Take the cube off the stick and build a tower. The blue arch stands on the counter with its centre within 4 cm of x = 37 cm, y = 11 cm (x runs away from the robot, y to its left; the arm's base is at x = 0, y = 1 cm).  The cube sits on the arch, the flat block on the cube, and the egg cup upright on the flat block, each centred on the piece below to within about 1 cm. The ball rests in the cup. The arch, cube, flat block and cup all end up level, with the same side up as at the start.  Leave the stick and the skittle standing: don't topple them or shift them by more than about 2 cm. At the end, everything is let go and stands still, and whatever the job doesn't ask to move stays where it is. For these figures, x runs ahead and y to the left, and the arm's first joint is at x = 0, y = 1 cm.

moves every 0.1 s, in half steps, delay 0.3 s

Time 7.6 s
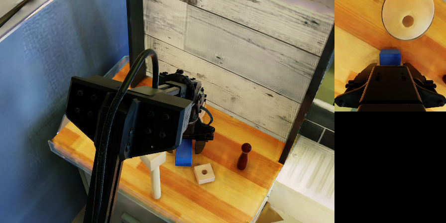C553 R504667356500600505400500504044

R500474500
R500448500500496500500
R498418498500484500500
R500390500504476498500
R494384500506468498500
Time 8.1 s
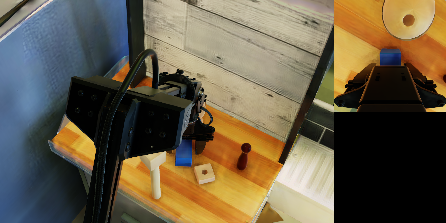C553 R504666355500600503400500503045

R488386501506462498500
R485398491504462498500
R487406485504464498500
R481424461502464498500
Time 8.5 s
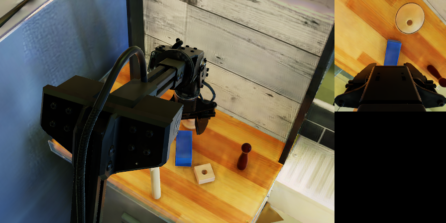C553 R503648354499600502401499484045

R476436444500462498500
R469454434500468500500
R467470440502476500500
R470480450504480500500
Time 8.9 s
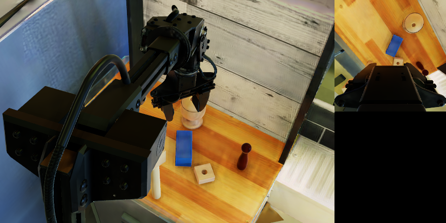C553 R501632350499600504409501459045

R476484468504486500500
R476494478504490500500
R477502484502490500500
R477504484500490500500
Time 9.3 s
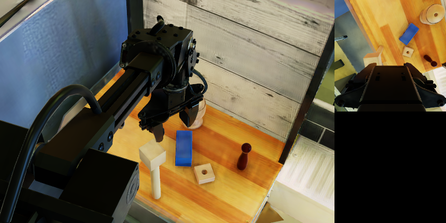C553 R497628338498600503416500446045

R479502488502492500500
R481500489502492500500
R486498495
R488504497
